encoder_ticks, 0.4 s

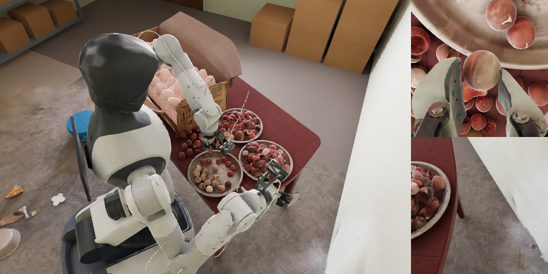R joints -80 -58 120 -130 -35 -7 77, 458 -344 288, 93 25 -27, 26 -97 -3, 126. L joints 151 77 -146 -107 -27 11 -58, 338 48 92, 6 6 -100, -91 -42 -8, 26. Camera 3 -717 1123, 25 61 -75, 93 -38 0
1133,1388,3413,565,1647,1968,2928,126,3771,2928,388,834,1743,2169,1388,26

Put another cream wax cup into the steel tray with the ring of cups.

1133,1388,3413,565,1647,1968,2928,126,3852,3114,323,1061,1718,2102,1351,10
